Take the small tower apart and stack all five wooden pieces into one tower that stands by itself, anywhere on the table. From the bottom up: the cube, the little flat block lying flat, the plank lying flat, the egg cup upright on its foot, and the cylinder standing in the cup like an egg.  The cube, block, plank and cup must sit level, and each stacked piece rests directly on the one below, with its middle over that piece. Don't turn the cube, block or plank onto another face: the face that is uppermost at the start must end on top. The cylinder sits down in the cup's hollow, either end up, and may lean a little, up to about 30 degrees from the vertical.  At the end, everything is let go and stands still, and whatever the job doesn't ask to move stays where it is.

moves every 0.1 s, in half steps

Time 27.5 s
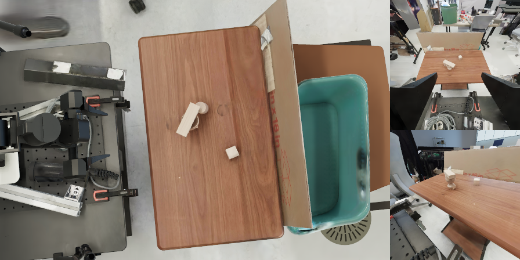C583 R448805284579561505507499400086

R507518501500498497500
R513536504501498496500
R526568508502494489500
R536588511504490484500
R544610514505484477500
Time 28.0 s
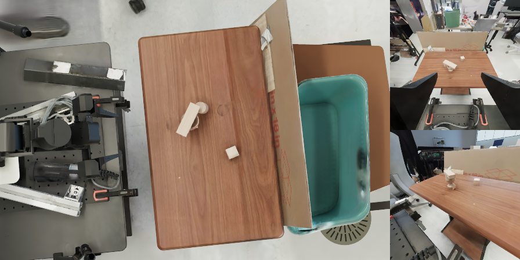C583 R452817285583555509510500401086

R546616515506482473500
R547620517507480469500
R547616517507480469500
R547616517507480469500
R549616518506480470500
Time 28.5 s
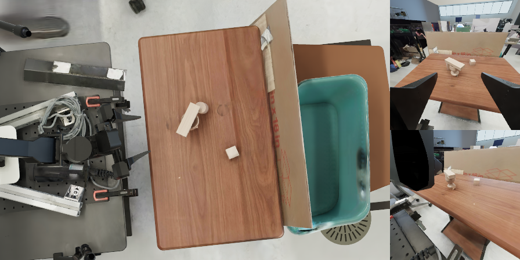C583 R465850289591530527528501404086

R553604519505484474500
R556592519503488479500
R552558518504494487500
R544530517503496494500
R526510510
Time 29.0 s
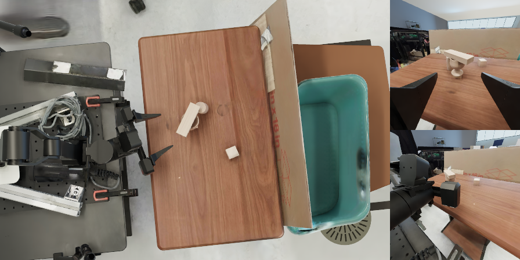C583 R477867294592517535536500407086

R509504503
hold
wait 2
R514504505
R529510510
R549514521
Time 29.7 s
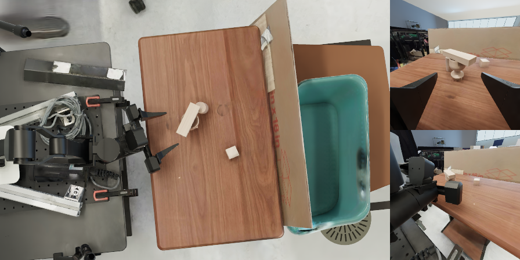C583 R482868295592517535536500407086

R560516526499500499500
R555512523
R542508517
R529506510
R520504508
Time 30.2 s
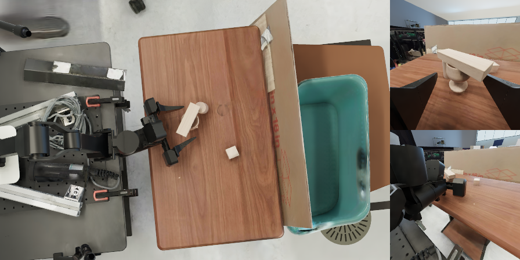C583 R492871300592517535536499407086

R512502505500500500460
R504502501499502501460
R500500500500500500463
R500500500500500500485
R500500500500500500493
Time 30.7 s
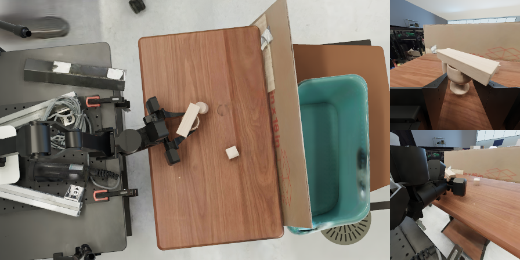C583 R493872300592517535535499406042

R499500501500500500493
R500500500500500500493
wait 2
R501488499500500500506
R501476496
R510476474500508500500
R519480453500516500500
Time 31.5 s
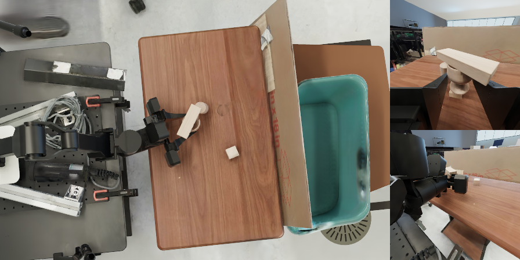C583 R494868299593518534534499406042

R530486432500528500500
R533488424500536500500
R533494424500540500500
R531496422501542499500
R531498422501544499500
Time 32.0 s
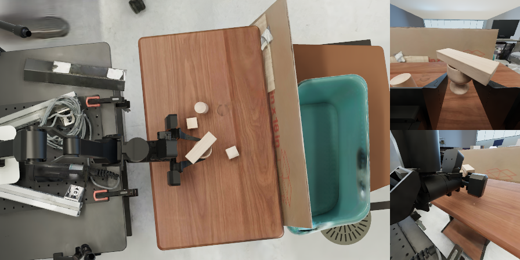C583 R503866279599517501501498400042

R531498422500546500500
R533498424500544500500
R531500422500542500500
R527502430500534500500
R526504437500526500500
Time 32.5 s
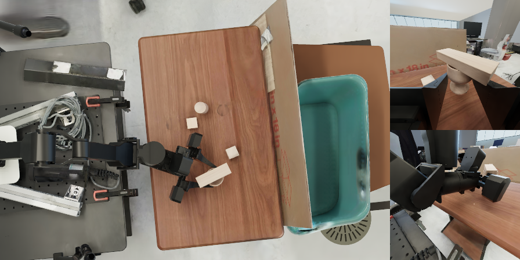C583 R510866260593517467467498406042

R517514461500514500500
R509522478500508500500
R503516494
R500506497
hold
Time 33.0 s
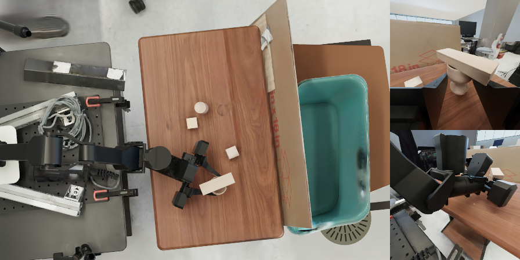C583 R512869256591517462462497408042

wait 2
R501512499
R501522501503500500500
R501526499
R501522499
R500518500
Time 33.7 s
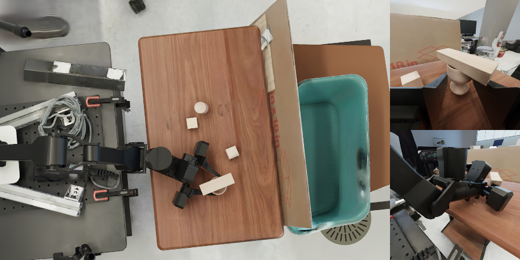C583 R512874256591518462462499408042

R500514500
R500506500
hold
R500500500500498500523
R500500500500498500523
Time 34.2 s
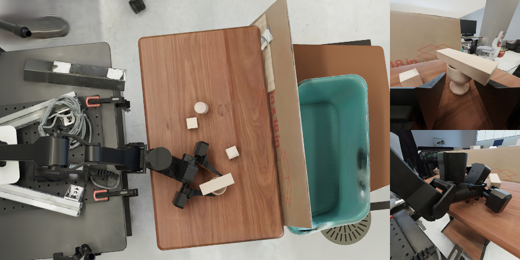C583 R512875256591518463462499407060

R500500500500500500514
hold
hold
hold
hold
R483498506
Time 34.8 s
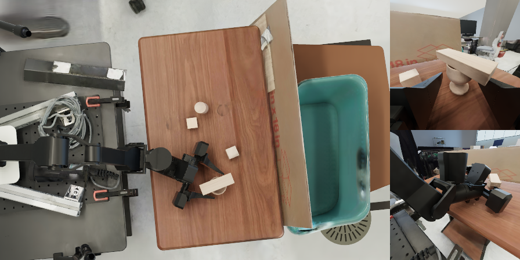C583 R511875256591517462462499407065

R468496514
R437490526
R414490534
R420484557500480511495
R439482574499462524495
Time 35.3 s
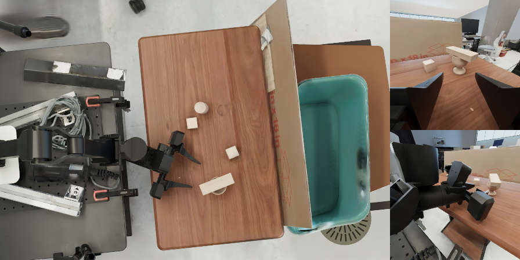C583 R495872266593522470470497405060

R465480590500448533495
R479482593498444534500
R487482594500442535500
R489482594501442534500
R493488589500450530500
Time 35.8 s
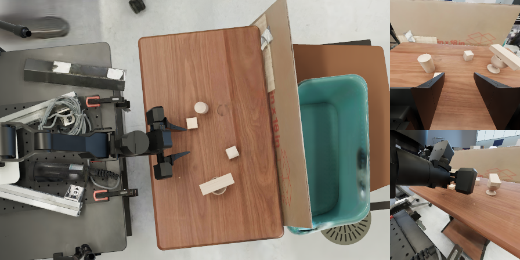C583 R490868289586549515519496402056

R495494588501456525500
R502510557501474517500
R508522529500486508500
R509518508
R503506503
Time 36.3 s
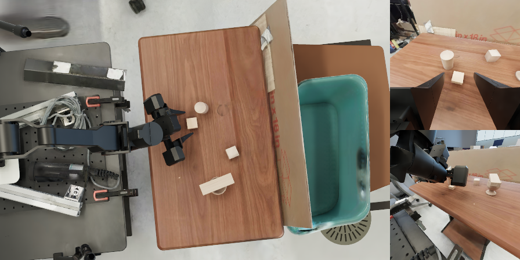C583 R491870299577558529535499406056

hold
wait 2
R507514504
R514530508
R517538508
R516540506
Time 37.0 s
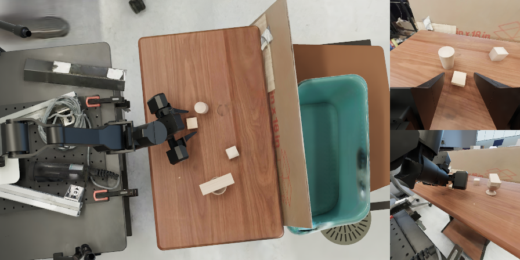C583 R494876300576558529536499407056

R513530504
R509522503
R507510501499500499461
R503506500499500499461
R500500500500500500475
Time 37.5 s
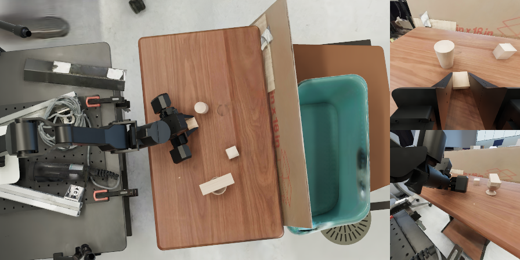C583 R495880301577557529536499407025

R499500499500500500493
R500502497500500500494
R500502500500500500494
R501500499500500500504
hold
R500500500500500500490
R499482499500500500505
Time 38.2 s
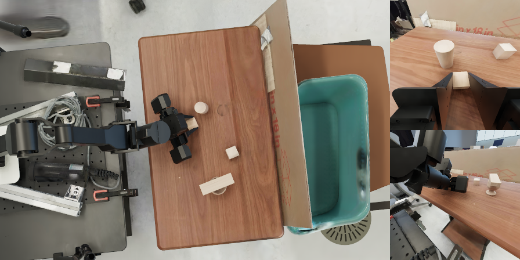C583 R495879300577557529536499407025

R499466499
R494442478500512500500
R490428458500522500500
R496424431501534499500
R504428419501542499500
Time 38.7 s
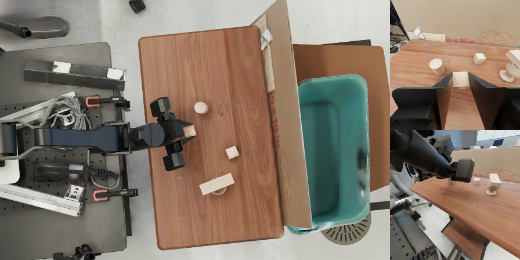C583 R494864291581557516520499402025

R537450417501546501500
R565470418500550500500
R588490437501548499500
R600504454501548499500
R596512491503538500500
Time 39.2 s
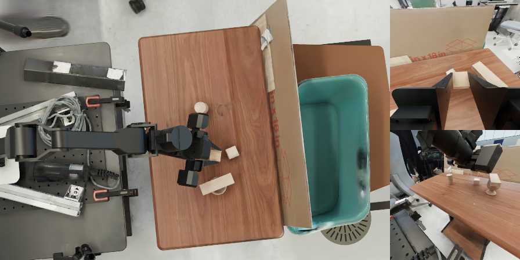C583 R514860276581556482479499402025

R586520517501532499500
R553528519500520500500
R526534510500510500500
R508522500
R503508500
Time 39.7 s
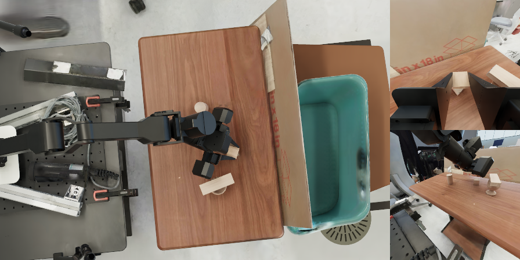C583 R523866279577557472467499406025

hold
hold
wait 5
R499512499
R497522503
R497526500
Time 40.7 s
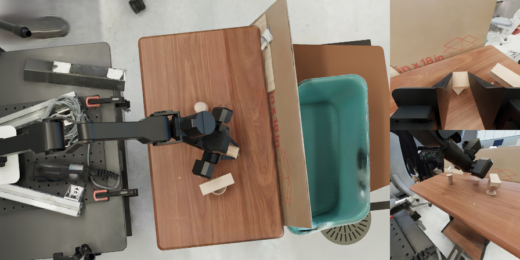C583 R523868279578556472467499406025

R500526500
R501518499
R500514500
R500508500
R500504500
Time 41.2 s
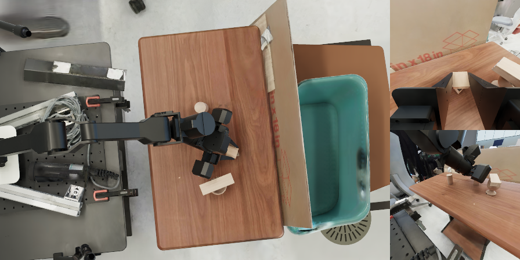C583 R523872279578556472467499406025

R500500500501500501521
R500500500501500501521
R500500500500502500512
hold
hold
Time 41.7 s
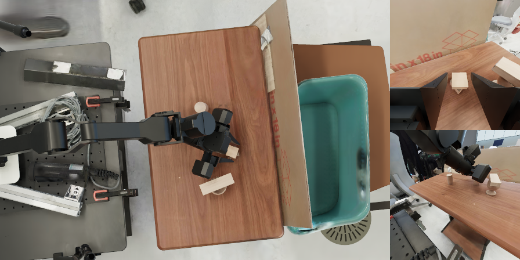C583 R523872279577557472466499406045

hold
hold
R493486502
R487470505
R480440501499488501508
R479418497500478503508
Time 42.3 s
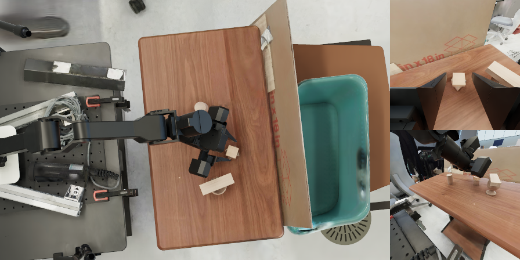C583 R520864279578557475471499404051

R472414474500464506512
R466418455499454507507
R455454431497448509505
R449482417497446509500
R450504418499454507500
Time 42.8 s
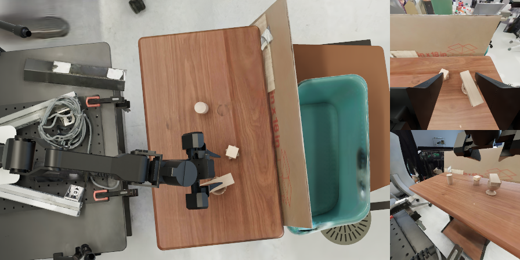C583 R512851266578562504507498400062

R456510427499464507500
R480522460499478504500
R502532489499488501500
R509522505
R504506501
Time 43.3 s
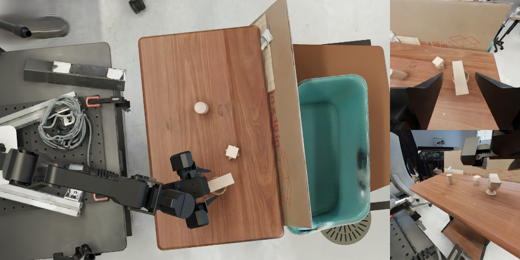C583 R507856257574565518525499403062

hold
R501496499
hold
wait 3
R504516501
R511530502
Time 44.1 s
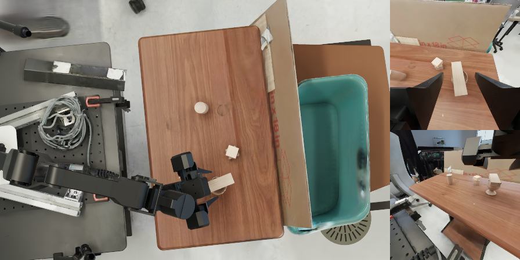C583 R508857257574564518525499403062

R514542502
R516542504
R511532502
R509524503
R504512501500502497460
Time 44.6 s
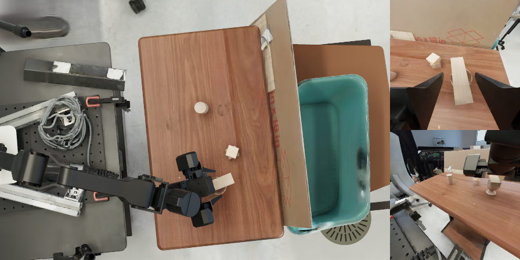C583 R511865258574565518525499403062

R501504499501502499460
R500500497500500500472
R500500500500500500492
R500502500500500500494
R499502499500500500494
